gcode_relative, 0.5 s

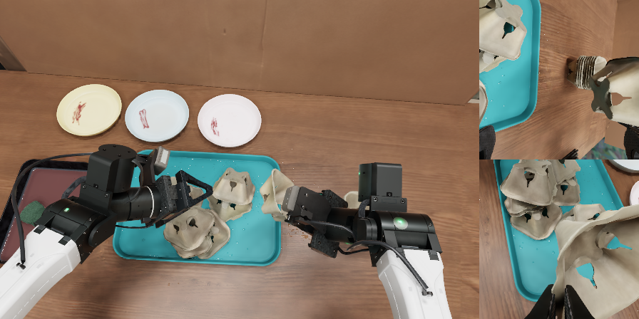R 267 -138 222, 27 65 -71, 96 -24 15, 8. L 295 49 220, 35 -76 -55, 6 -57 82, 86. Camera 51 -42 847, 47 2 -88, 7 -100 2

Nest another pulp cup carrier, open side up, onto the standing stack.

T1 G91 G1 X17.4 Y-46.4 Z-6.6 A-12.8 B-1.6 C-1.5 S0.0
T2 G91 G1 X13.3 Y10.3 Z-10.4 A11.5 B2.2 C-5.3 S86.0
